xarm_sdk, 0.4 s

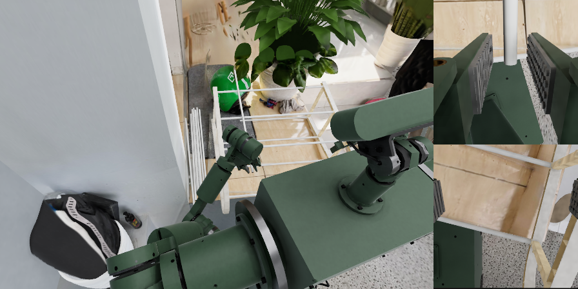R 325 -429 236, 31 1 -95, 2 -100 0, 85. L 373 -27 198, 10 -38 -92, -29 -90 33, 26. Camera -94 297 1046, 59 -21 -78, -33 -94 0
right.set_servo_cartesian([324.9, -429.1, 235.7, 180.0, -17.8, 1.0])
right.set_gripper_position(850)
left.set_servo_cartesian([373.5, -27.4, 197.5, 160.1, -11.6, -14.0])
left.set_gripper_position(262)

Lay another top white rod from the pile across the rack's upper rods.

left.set_servo_cartesian([374.0, 11.9, 236.2, 162.9, -11.0, -13.6])
left.set_gripper_position(178)
